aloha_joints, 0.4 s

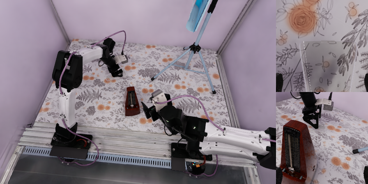R joints 76 41 26 -7 40 6, 172 -79 214, 80 52 -31, 58 -80 15, 84. L joints -15 124 95 -42 16 42, 458 134 51, 23 -34 -91, -87 -50 -3, 89. Camera -182 -34 840, 53 3 -85, 9 -100 2
[-0.268, 2.165, 1.652, -0.727, 0.272, 0.741, 0.95, 1.329, 0.722, 0.456, -0.129, 0.699, 0.102, 0.90]

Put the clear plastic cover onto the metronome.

[-0.277, 2.224, 1.630, -0.686, 0.263, 0.727, 0.96, 1.329, 0.722, 0.456, -0.129, 0.699, 0.102, 0.91]
